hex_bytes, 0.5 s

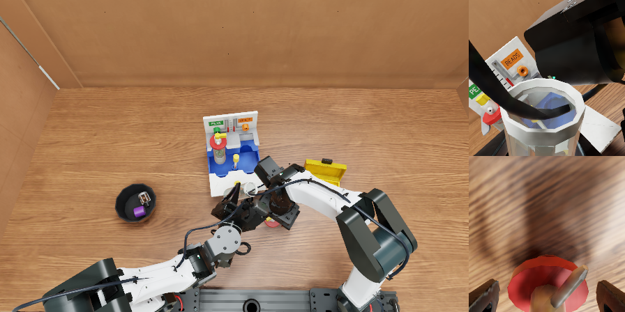R 112 891 250, -7 99 -10, 83 1 -56, 70. L 18 736 275, 31 15 94, 76 55 -34, 38. Camera 923, -1 89 46, 100 1 0

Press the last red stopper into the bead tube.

80C8008327F1808827423800800800800800800B4F
